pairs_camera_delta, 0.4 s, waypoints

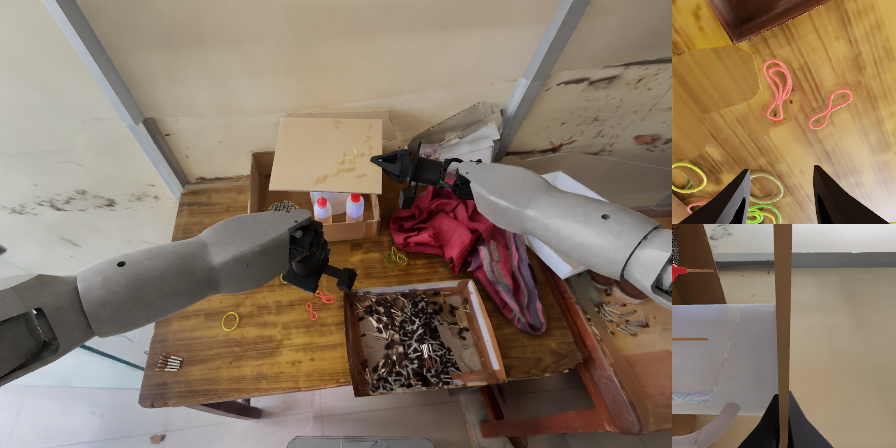R 91 -145 759, -95 -24 18, -2 -56 -83, 4. L -59 133 764, 1 56 83, -38 77 -51, 38. Base. Head 0 57. Camera 783, -2 -55 -83

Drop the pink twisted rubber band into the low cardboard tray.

R: position x=+0 y=-1 z=+0 rotation rx=+0.1 ry=+0.1 rz=+0.1 grip=+26 | L: position x=+24 y=+5 z=+3 rotation rx=+0.3 ry=-0.1 rz=-1.3 grip=+1 | base forward=+0 left=+0 turn_left=+0.0
